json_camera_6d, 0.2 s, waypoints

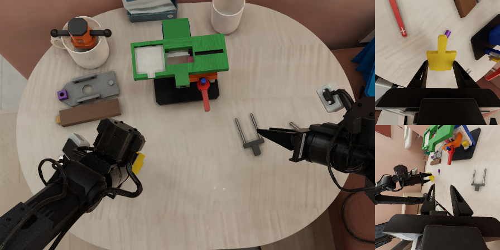R 149 15 715, -78 -22 58, 61 -5 79, 31. L -128 76 836, 10 -7 99, 49 -87 -11, 55. Camera 910, 0 -26 -97
{"right": {"position": [0.149, 0.015, 0.715], "rotation": [0.150, -0.973, -0.174, 0.608, -0.048, 0.792], "gripper": 0.031}, "left": {"position": [-0.128, 0.076, 0.836], "rotation": [-0.867, -0.495, 0.051, 0.487, -0.866, -0.115], "gripper": 0.055}}

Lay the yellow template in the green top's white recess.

{"right": {"position": [0.120, 0.022, 0.692], "rotation": [0.207, -0.973, 0.098, 0.616, 0.208, 0.760], "gripper": 0.030}, "left": {"position": [-0.110, 0.073, 0.819], "rotation": [-0.693, -0.719, -0.059, 0.712, -0.668, -0.217], "gripper": 0.015}}
